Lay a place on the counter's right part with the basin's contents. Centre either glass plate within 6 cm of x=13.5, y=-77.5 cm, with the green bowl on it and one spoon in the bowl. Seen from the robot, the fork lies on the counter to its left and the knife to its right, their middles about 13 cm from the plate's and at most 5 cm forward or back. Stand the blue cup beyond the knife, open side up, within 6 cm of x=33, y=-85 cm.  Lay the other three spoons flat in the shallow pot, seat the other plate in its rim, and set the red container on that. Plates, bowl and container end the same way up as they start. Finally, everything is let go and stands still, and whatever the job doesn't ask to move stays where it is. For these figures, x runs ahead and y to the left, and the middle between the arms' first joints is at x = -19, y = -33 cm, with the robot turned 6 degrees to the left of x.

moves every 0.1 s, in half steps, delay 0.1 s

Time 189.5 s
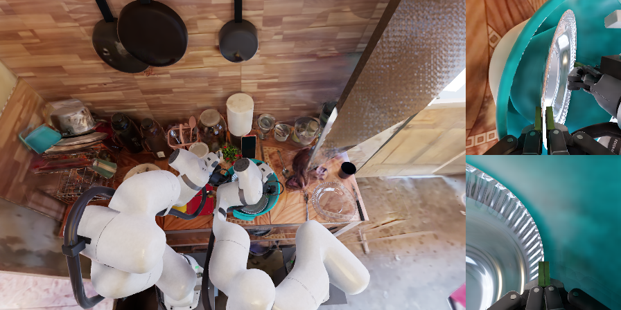C560 R539791358538592497592462493000e508691247 L495767361561579497579439495008e434637278

L496502499500498502492
L496502499
L496502499
L496502499
L496502499
L496502499
L496502499
L496502497
L496502497
L496502497
L496502497
L496502497
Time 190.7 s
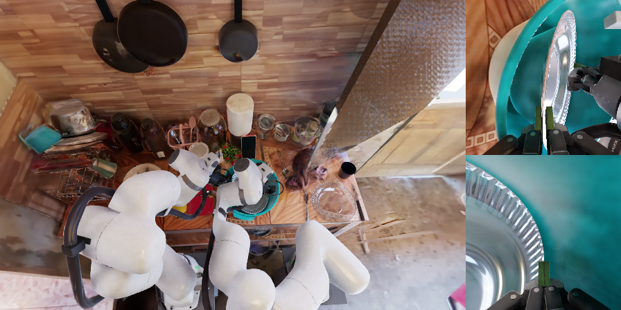C560 R539791358538592497592462493000e508691247 L495767361560580497579440495007e434637278

L496502499
L496502499
L496502499
L496502499
L496502499
L496502499
L496502499
L496502499
R492476501 L496502499
R482454501 L496502499
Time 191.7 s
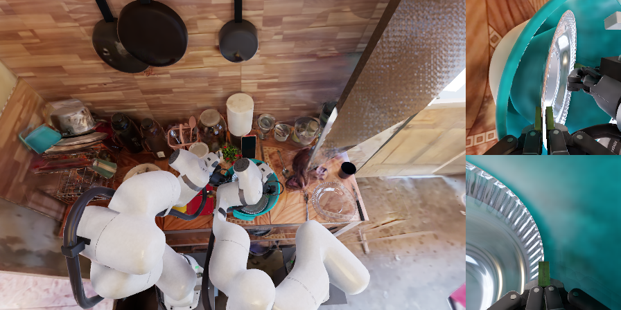C560 R539791358538592497592462493000e508691246 L495767361560580497580440496007e434637278

R473426502
R471404503
R475400506
R488398500504508503514
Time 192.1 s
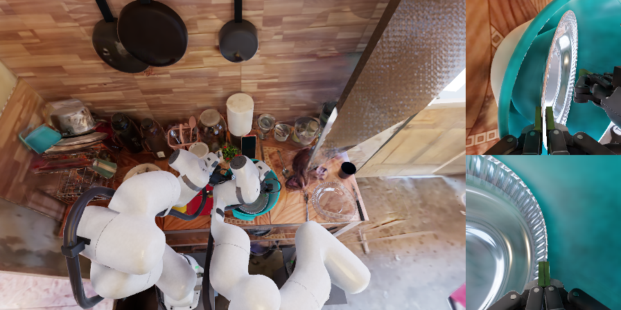C560 R534783357537593497593463495000e510689244 L494767361560580497580440497008e434637278

R501396494503510507505
R512400490503512509500
R530404479504514515504 L496496497499502492492
R548412469505516519510 L492490499500502486492
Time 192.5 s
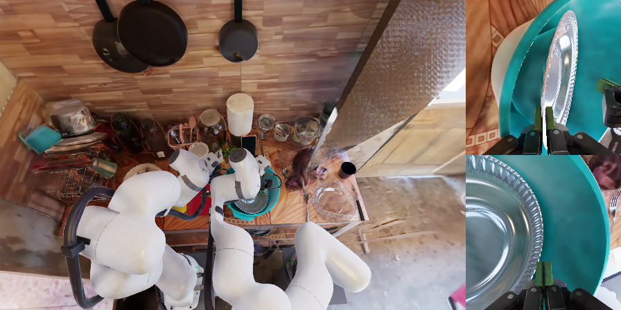C560 R532769356532595497594468493006e514686240 L494768361560580497580440497008e434637278

R556422465505516521507 L490484498499502482492
R564424458504514523510e554468454 L490476498500504478492
R566426456504514523510e552478452 L494468499501504472492
R566432458502512523507 L500460500501504470492
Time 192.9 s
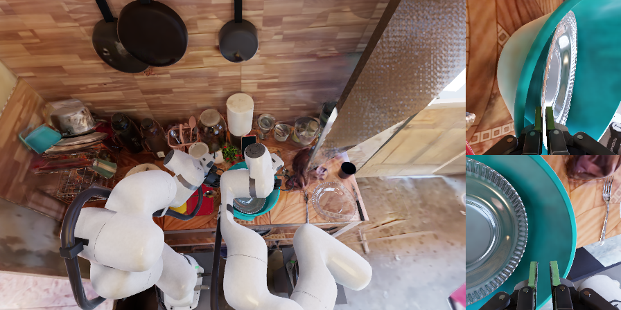C560 R537758352520598497597480485022e520681234 L490768360563578497578437498008e433637278

R561438461503512521504 L495436503500502462492
R558442467503510519505 L489412506502500452493
R546458477505508509500 L482396511504500450494
R537472486506504503500 L481388517506500452494
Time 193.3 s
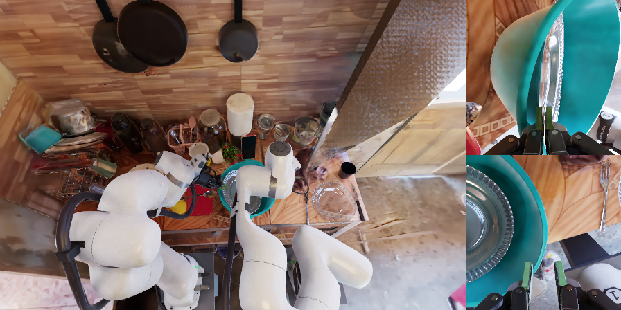C560 R543750347506600496597493479030e526678230 L485765359571570494570429500005e430637278

R528484492505502497500 L489384518507502457494
R525488494503500494500 L497386518508504461494
R523488496503500494500 L505396517509504467494
R523488498503500494500 L507406517509504471494
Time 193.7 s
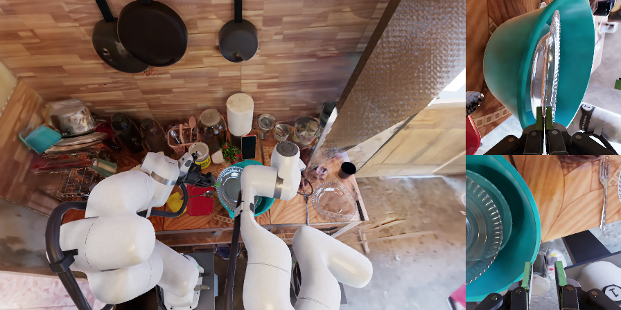C560 R544748346504600497597495478030e527678229 L480759359580560495560420502005e427638275

R521490497503502494500e487526492 L508412515508504473494
R514492498e487524494 L508416515508504475494
R510496500 L508418515510504475494
R506498503 L508418515510504475494
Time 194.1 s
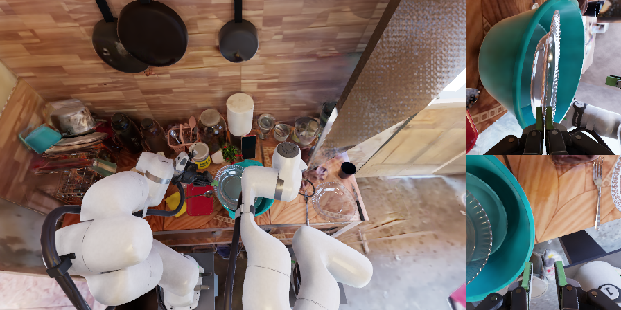C560 R546747345506600498597493478030e527681227 L477755359582556494557418502005e426638274

R504498503 L508418515510504475494
L508418515510504477494
L512422516509504479494
R495502503 L516426517509504481494
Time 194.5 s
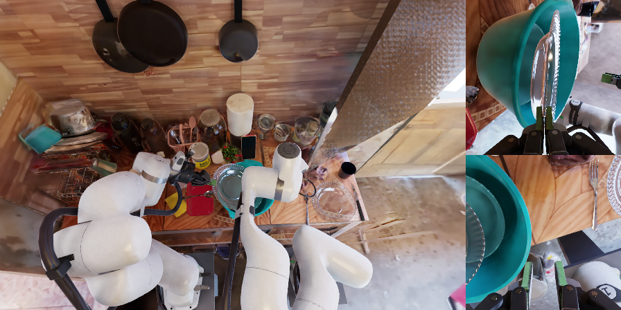C560 R548747345507600499597493477030e526682227 L476753359584554495554416502005e425638274

R495502503 L518430515509504481494
R494502501 L520430515509504481494
R494502501 L520432515509504481494
R494502501 L520432515509504481494
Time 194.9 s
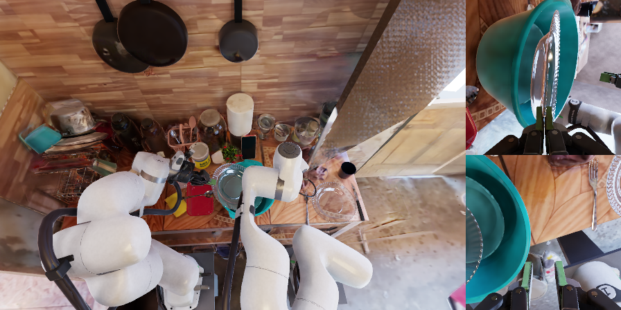C560 R548747345507600498597493477030e526682227 L476752360584553494554416502005e425638273

R494502501 L516440513509502483494
R494502501 L515456509506500487494
R493502503 L512474504504498490494
R494500501 L508492501
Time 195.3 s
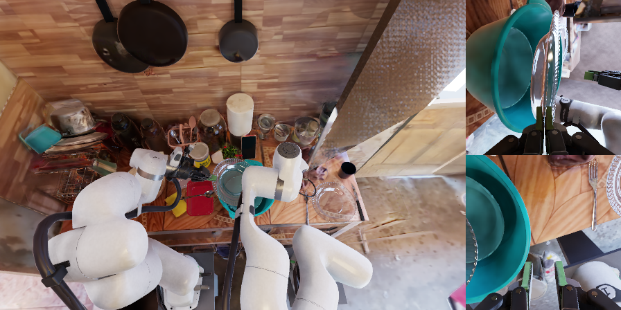C560 R548747345507600498597492477030e526682227 L477745361587548495548412497005e424638271

R496500501 L504502499
R496500501 L503508496
L501510496
L501510496
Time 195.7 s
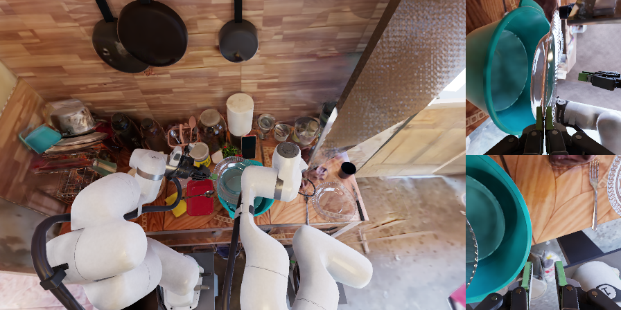C560 R547747345507600498597492477030e526682228 L478743362588546496546411497005e424638271

L500508498
L500506500
L498506502
L497504504
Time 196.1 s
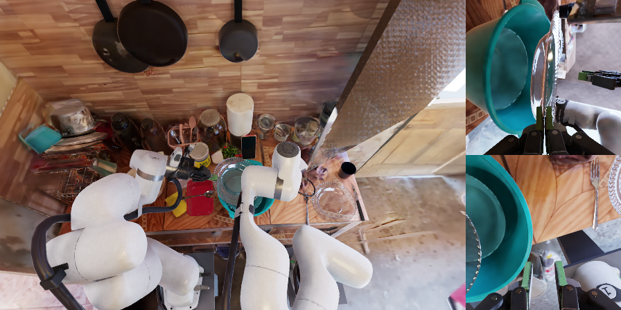C560 R547747345507600498597493478030e526682228 L478744361589546495546411498005e424638271

L497504504
L499504504
L499504504
L499502504
L499502504
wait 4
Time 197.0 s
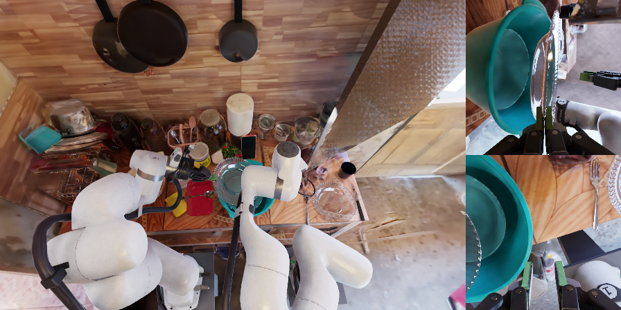C560 R547747345507600498597493477030e526682228 L478744361588547496547412498005e424638271

hold
L474498500500492500494
L446498497500482500494
R490512509500496498500 L418496493500472498494
R479526515501494494500 L403494484501468496494
R472538522499492492500 L401490474501466496494
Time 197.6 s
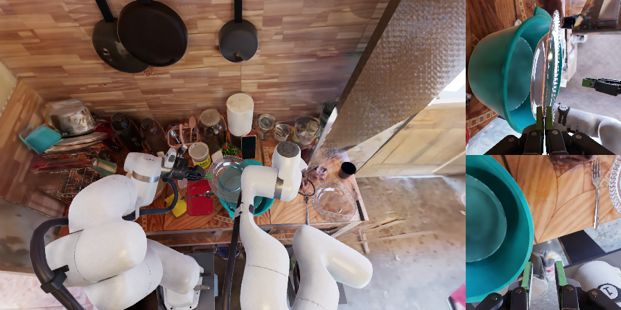C560 R546747345507600498597493477030e526682228 L470745364588547504547412502005e423638269

R479534519499492492500 L432488471503476496494
R471544526500490490500 L436486469501476496494
R462554534500490488500 L434486469501476496494
R451568541498486486500 L420488471498472498494
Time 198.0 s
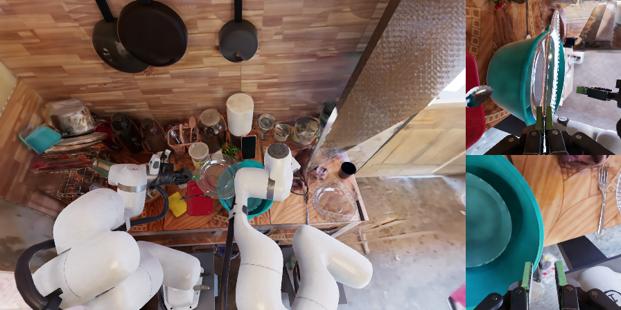C560 R542752348510599498598489481030e524682229 L457745363587545518545411508005e421639261

R462554532498490489500 L439490474498478498494
R460556534498490489500 L437490474498474498494
R456558535498488489500 L435490475497472495494
R447568540498486488500 L423492475497468495494
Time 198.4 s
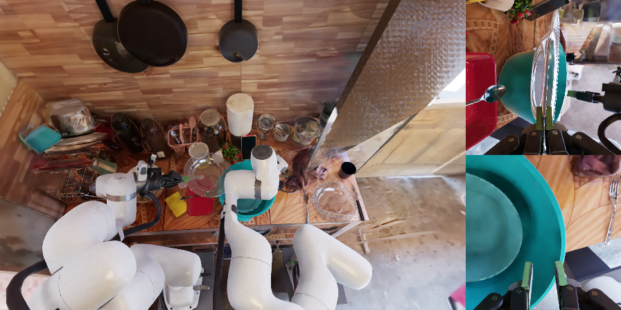C560 R536760352516599498598484487030e521681234 L445745362584545529543411512005e421641254

R451564537498488488500 L415496474499466496494
R458556534498490489500 L413500476499466494494
R465546529499490492500 L415502476499466494494
R476530520499494494500 L416508478499466494494
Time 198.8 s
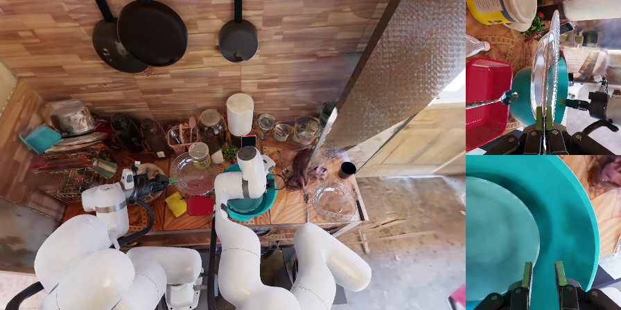C560 R529769356522597498597478492030e517682239 L431745360579543544539410519005e422642249

R486518514 L418514479501466494494
R492510509 L422518479501468494494
R497508506 L424524481503468494494
R500508502 L423530485505466495494
